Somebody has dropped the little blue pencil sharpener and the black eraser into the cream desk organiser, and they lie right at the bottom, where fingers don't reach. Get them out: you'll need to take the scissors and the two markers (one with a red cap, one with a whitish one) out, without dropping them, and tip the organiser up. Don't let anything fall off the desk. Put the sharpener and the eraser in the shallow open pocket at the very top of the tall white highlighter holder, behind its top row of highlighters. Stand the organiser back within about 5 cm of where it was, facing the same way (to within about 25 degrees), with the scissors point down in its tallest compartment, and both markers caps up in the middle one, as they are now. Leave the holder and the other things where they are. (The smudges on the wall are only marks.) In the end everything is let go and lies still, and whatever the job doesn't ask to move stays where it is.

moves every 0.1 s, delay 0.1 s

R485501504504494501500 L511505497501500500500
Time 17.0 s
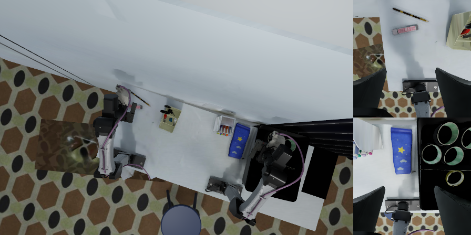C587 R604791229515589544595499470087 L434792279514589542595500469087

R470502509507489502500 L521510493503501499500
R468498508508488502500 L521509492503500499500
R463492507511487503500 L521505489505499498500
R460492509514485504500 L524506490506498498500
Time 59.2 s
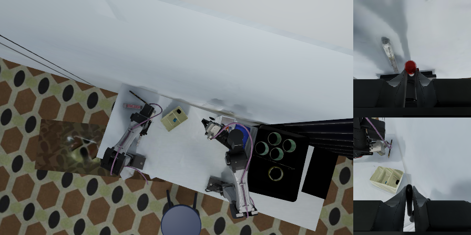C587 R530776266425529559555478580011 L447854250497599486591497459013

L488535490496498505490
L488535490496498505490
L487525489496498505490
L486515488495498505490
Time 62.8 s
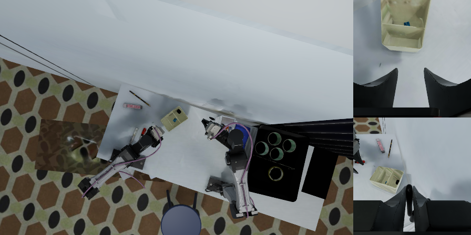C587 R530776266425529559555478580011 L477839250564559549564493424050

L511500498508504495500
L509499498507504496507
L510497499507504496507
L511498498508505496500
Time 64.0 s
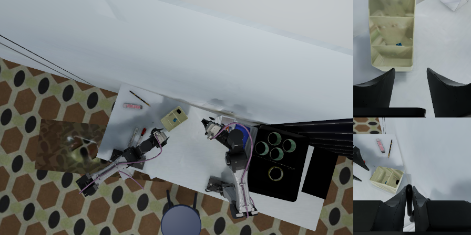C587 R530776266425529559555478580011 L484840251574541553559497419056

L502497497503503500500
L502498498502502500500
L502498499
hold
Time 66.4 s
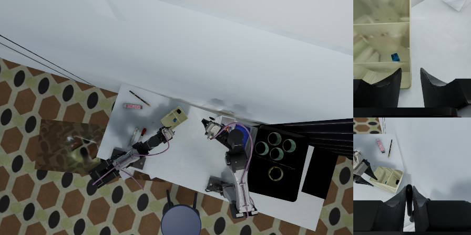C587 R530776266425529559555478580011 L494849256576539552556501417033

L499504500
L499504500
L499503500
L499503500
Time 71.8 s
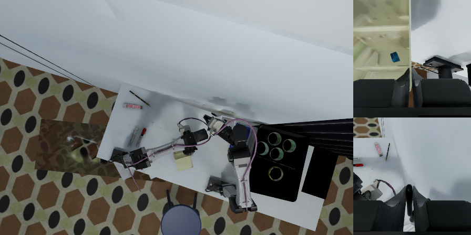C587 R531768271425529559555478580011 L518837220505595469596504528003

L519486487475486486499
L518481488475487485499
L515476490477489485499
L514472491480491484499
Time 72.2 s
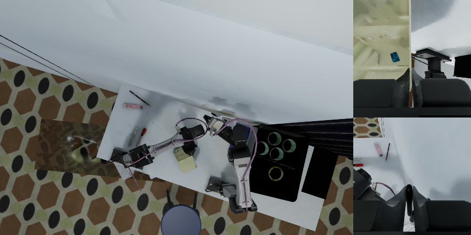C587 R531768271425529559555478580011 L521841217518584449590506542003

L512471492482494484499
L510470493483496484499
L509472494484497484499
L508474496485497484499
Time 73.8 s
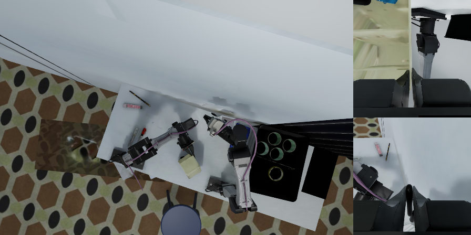C587 R531768271425529559555478580011 L524837215544544422586505551003

L504489501498500493499
L503490501498500495499
L501492501498500496499
L501494501
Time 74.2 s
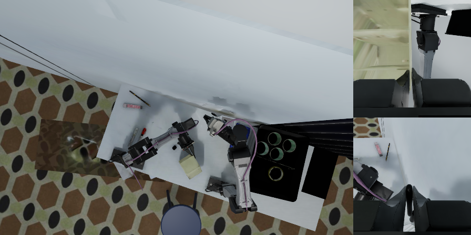C587 R531768271425529559555478580011 L525836215546541421586503551003

L501496501
L501497501
L500498501
hold
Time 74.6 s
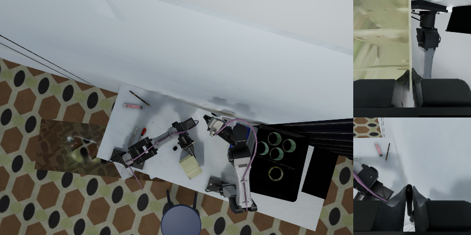C587 R531768271425529559555478580011 L525835215546539420586502551003

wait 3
L500488500508502504499
L500476500515504508499
L502473502523504508499
L504474504529505505499
L501485502529505508499
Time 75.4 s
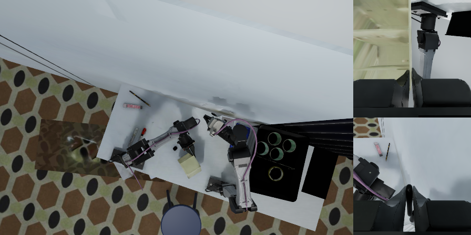C587 R531768271425529559555478580011 L524827216540553426587504549003

L500494503529505511499
L498500505529505513499
L497501507530505512499
L496503509530505511499
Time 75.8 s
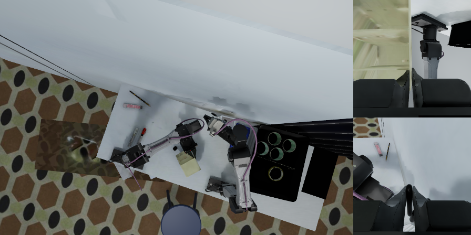C587 R531768271425529559555478580011 L524825215529573438590502544003

L495505511530506511499
L493506513531507511499
L493506515531508511499
L490507517531509511499
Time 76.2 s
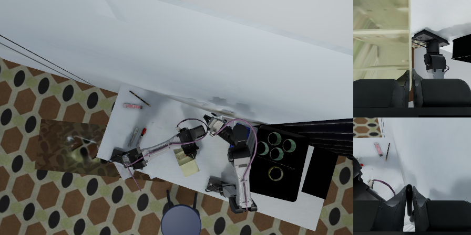C587 R531768271425529559555478580011 L522823216518589457593500538003

L489506520531510511499
L486505522531510510499
L486503524531511509499
L484501525532512509499
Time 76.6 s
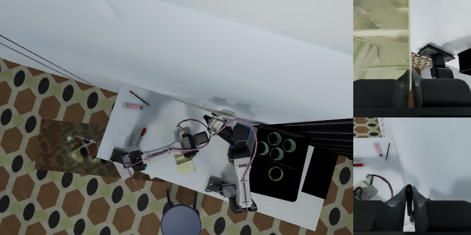C587 R531768271425529559555478580011 L518823219507597478596500529003

L484499526533513507499
L484499527533513506499
L482496528533513506499
L479494528533512505499
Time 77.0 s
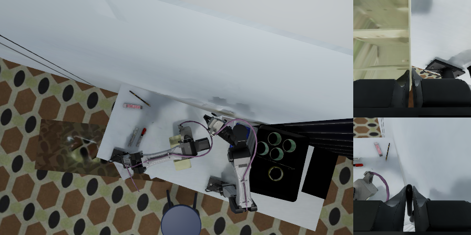C587 R531768271425529559555478580011 L515824223500600501598500518003

L477493528534512504499
L477496528533511504499
L479498530533511503499
L479499531533510503499
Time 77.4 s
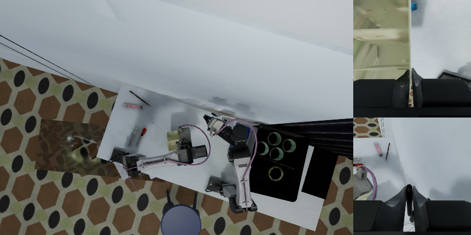C587 R531768271425529559555478580011 L509824226500597524600498507003

L479499532533510503499
L481498534533510502499
L481498535533511502499
L480499536532511502499
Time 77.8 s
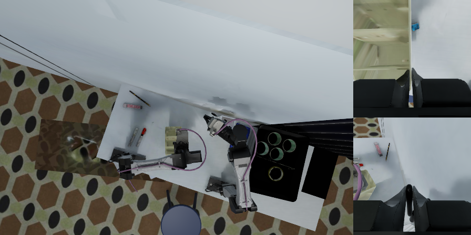C587 R531768271425529559555478580011 L505827230504591542600496498003

L480500537532511503499
L479501538532510503499
L479502538533510503499
L478503537532509503499
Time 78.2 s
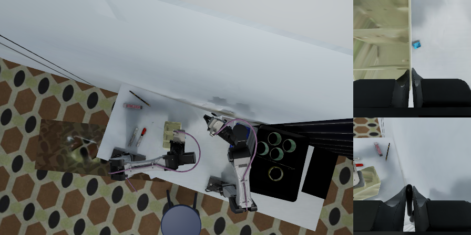C587 R531768271425529559555478580011 L502832238516578561599492485003

L478502535530508504499
L479499532526506506499
L480498528523504507499
L482497526521501506499
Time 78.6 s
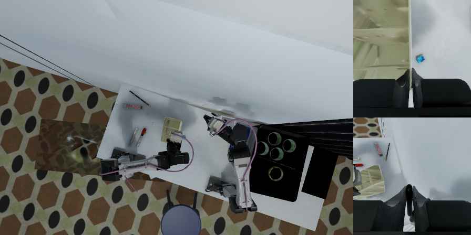C587 R531768271425529559555478580011 L500836243525567570596491474003

L483497524519500505499
L484496523517498505499
L484494522516498504499
L485494521516497504499
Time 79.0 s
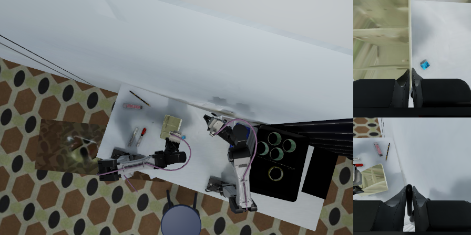C587 R531768271425529559555478580011 L499840247529560574595493468003

L484494520515497504499
L485494518514496504499
L486492516513496504499
L487490515512495503499
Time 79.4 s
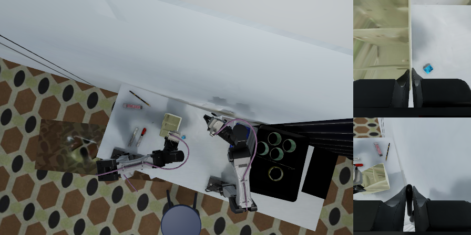C587 R531768271425529559555478580011 L498841248531557576594495465003

L488489514511494503499
L488489514510494502499
L489489513510494502499
L489489513510494502499
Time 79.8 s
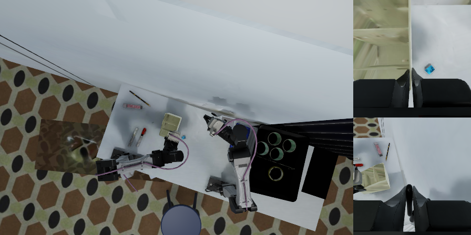C587 R531768271425529559555478580011 L497841249531556577593496465003

L490490512509494502499
L492491510508494501499
L494493508506495501499
L496495506504497501499
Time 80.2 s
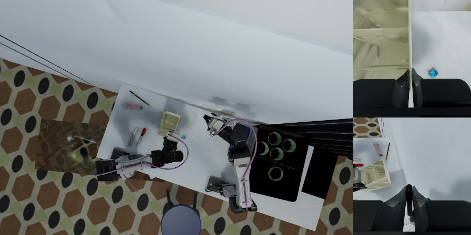C587 R531768271425529559555478580011 L495839251528551581595499468003

L498497503502498500499
L499499501
hold
hold
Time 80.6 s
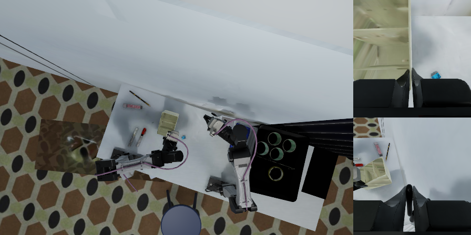C587 R531768271425529559555478580011 L495838252526550583595500470003

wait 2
L502506504495503501499
L504512508491505503499
L506517510487508505499
L509521508484511506499
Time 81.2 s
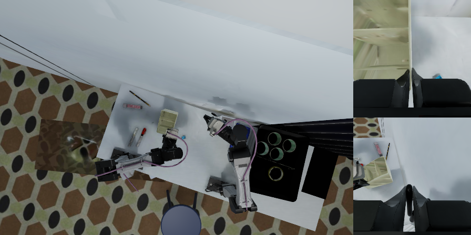C587 R531768271425529559555478580011 L493840256525554580596500470003

L513522505485512505499
L517520502487512503499
L518516499491510500499
L516515499494508499499
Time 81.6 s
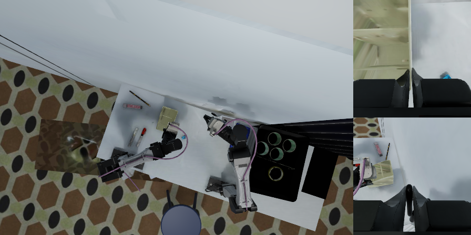C587 R531768271425529559555478580011 L493847258526565572593501464003

L513511498496506499499
L507510497497505501499
L504509496497504502499
L503508496497503502499
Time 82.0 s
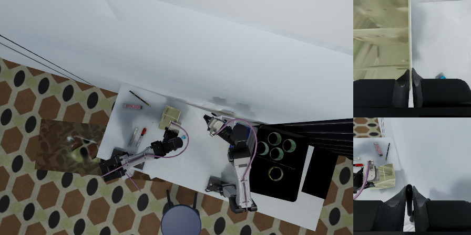C587 R531768271425529559555478580011 L496848259530564571592499462003

L503509496497503502499
L503508497497503502499
L503507497497502501529
L502503498498501500529
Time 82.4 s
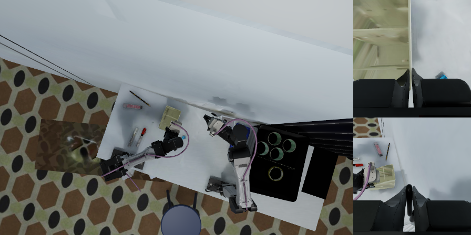C587 R531768271425529559555478580011 L496849258530566569592500460010

L502502499499501500520
L502501499
L502501499
hold
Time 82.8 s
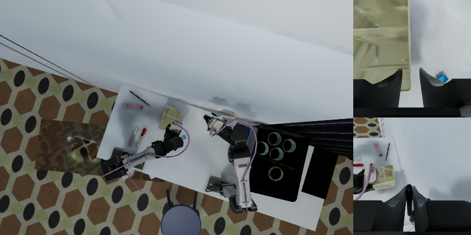C587 R531768271425529559555478580011 L496850258530567568592500460030

L507492502500500497500
L513484504501500495500
L510471498501500495500
L505460491501500496500
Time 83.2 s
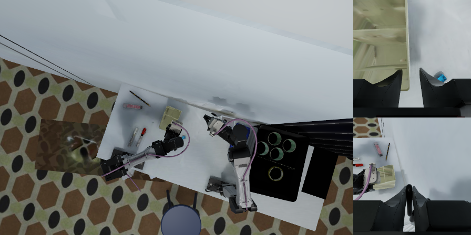C587 R531768271425529559555478580011 L498848258531567568591499459030

L496459480501499496500
L494458473502499494500
L493466475503498494500
L486472477502496495500
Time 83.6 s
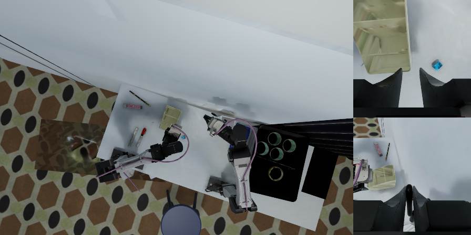C587 R531768271425529559555478580011 L494840250531569566590501457030

L479475477501496496500
L480476480501496495500
L475481490498496495500
L467490499495495498500
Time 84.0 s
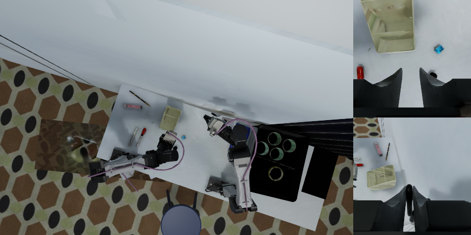C587 R531768271425529559555478580011 L487836243530570565590501457030

L460497502493497500500
L471503500494499501500
L469509499493501504500
L464512499491502506500
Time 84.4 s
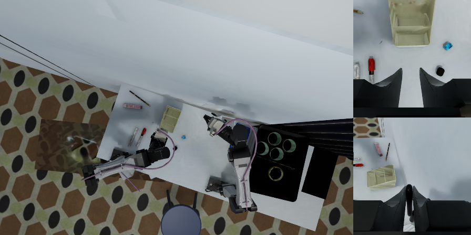C587 R531768271425529559555478580011 L477833244528573562592496462030

L454514501489502507500
L469510498492504505500
L471513497491506505500
L467518498490505506500
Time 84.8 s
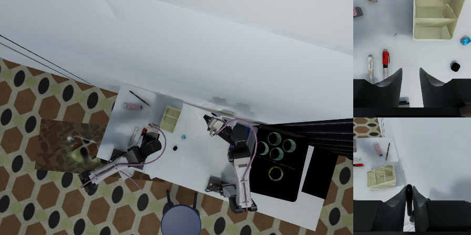C587 R531768271425529559555478580011 L465835247524579556593497464030

L458521500488505507500
L473516496491506505500
L475517496491508505500
L471520498490507505500
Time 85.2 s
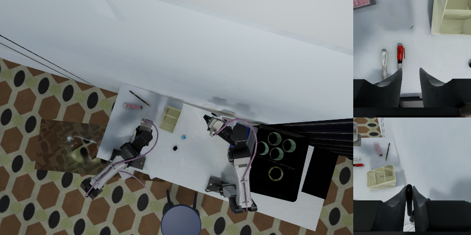C587 R531768271425529559555478580011 L454839249519585550594499466030

L465523500489506505500
L476519497491508504500
L482517495492509503500
L484516495492508502500
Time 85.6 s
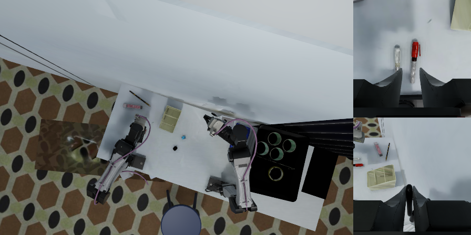C587 R531768271425529559555478580011 L444844252515589542594500466030

L484516496492506502500
L487514496494505502500
L490513496495505501500
L492511497496504501500
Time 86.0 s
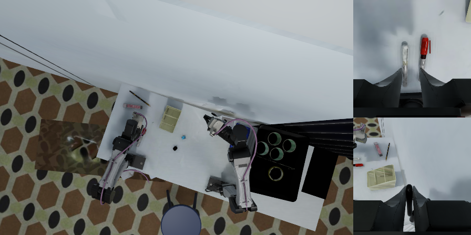C587 R531768271425529559555478580011 L438847252513593536593501464030

L493509497496504500500
L494509497496503500500
L494509497497503500500
L495509497497502500500
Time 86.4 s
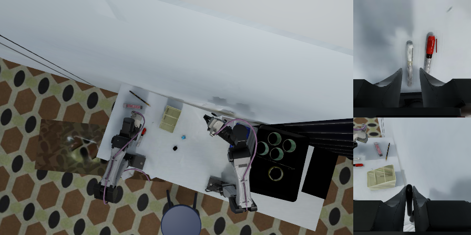C587 R531768271425529559555478580011 L435849253512594533593501463030

L497507496497502500500
L499506495498502500500
L501505495
L501504495
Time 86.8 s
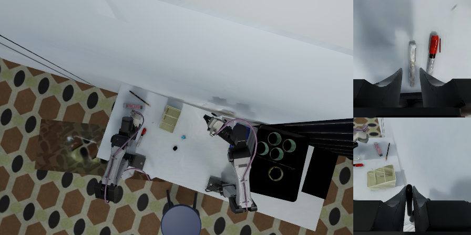C587 R531768271425529559555478580011 L434850253512594532593501462030

L501504495
L501504495
L501503496
L501501498
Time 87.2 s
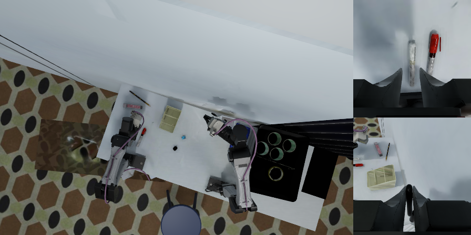C587 R531768271425529559555478580011 L434851252512594530592501462030

hold
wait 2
R485501499501496500491
R470502497501492500491
R460503497502490501491
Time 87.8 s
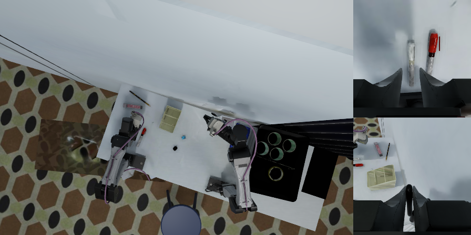C587 R529768270424529558554478582011 L434851252513594531592500462030

R453503498502488501491
R453502497502488501491
R455502497502488501491
R454498496503488501491
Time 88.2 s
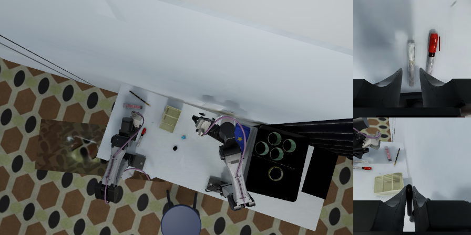C587 R514771270417529548543477588011 L434851252513594531592500462030

R454496495504487502491
R454495494505487502491
R453497494504486502491
R452498494504486502491
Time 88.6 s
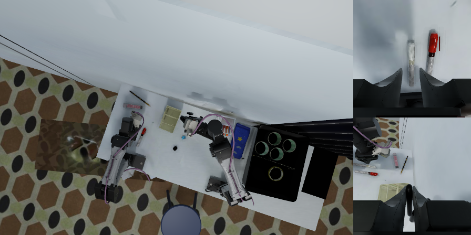C587 R500772269412527539533476591011 L434851252513594531592500462030

R453497493504486502491
R458507497502487501491
R462515500500489500491
R471526506497492498491
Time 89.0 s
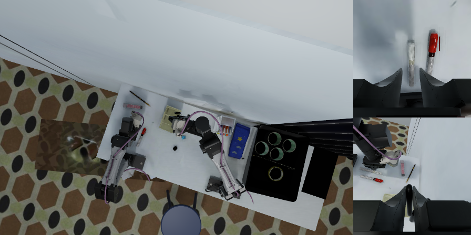C587 R489774269408526530523476594011 L434851252513594531592500462030

R477533509496494497491
R485525507497496498491
R487525506496496498491
R486527506496496498491
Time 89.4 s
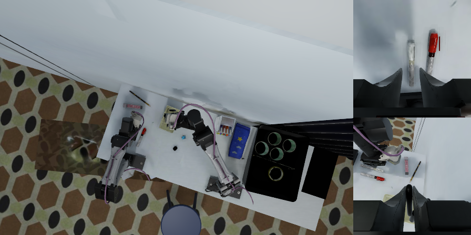C587 R483786273409532525520481596011 L434851252513594531592500462030

R487525505496496498491
R487531506495496498491
R487532506495496498491
R488529505496496499491
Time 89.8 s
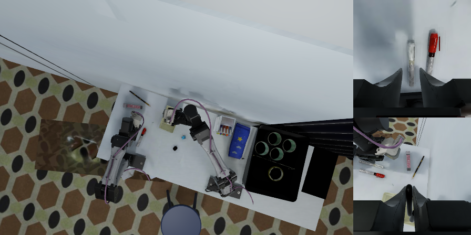C587 R482795276410536523519486597011 L434851252513594531592500462030

R487532505496497498491
R487534505495497498491
R488532504496497498491
R488536504495497498491
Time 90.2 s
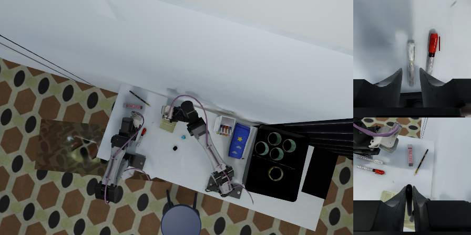C587 R480808279411542520519493598011 L434851252513594531592500462030

R488537504495497498491
R489530502496497499491
R489528501496497499491
R490525500496497499491
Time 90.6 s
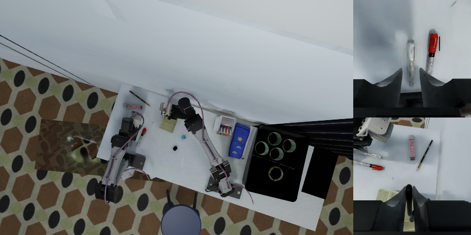C587 R479819282413545517518498598011 L434851252513594531592500462030

R490525499496497499491
R490525499496497499491
R492519498497497499491
R492519497497497499491
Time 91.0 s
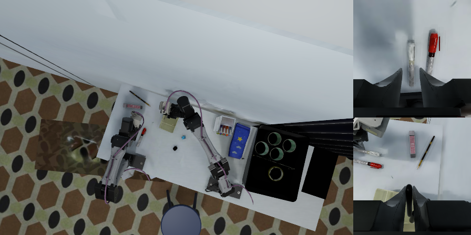C587 R478822283413546516518500598011 L434851252513594531592500462030

R493519496497497499491
R493519496497497499491
R493519496497497499491
R493519496497497499491
R494518495497498499515
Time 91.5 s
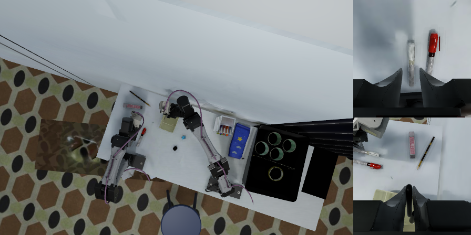C587 R478823283413546516517500598011 L434851252513594531592500462030

R495517495497498499515
R498513496497499499512
R502499498
R503493499
